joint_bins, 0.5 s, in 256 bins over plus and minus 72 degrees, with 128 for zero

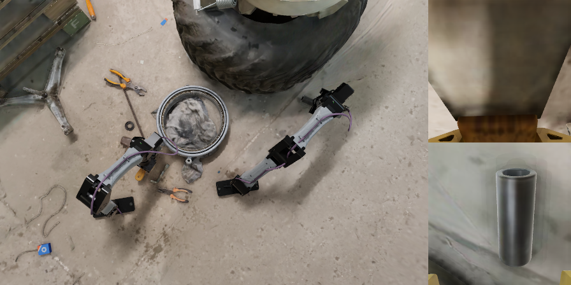R joints -55 134 126 -64 -7 70, 316 -722 116, 28 -18 -94, -78 53 -33, 61. L joints -47 107 70 -71 2 -6, 169 112 49, -24 21 -95, -65 -76 0, 31. Camera 111 -217 1361, 8 -1 -100, -17 -99 -1

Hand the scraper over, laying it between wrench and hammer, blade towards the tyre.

128 128 128 128 128 128 162 128 129 129 127 128 128 0
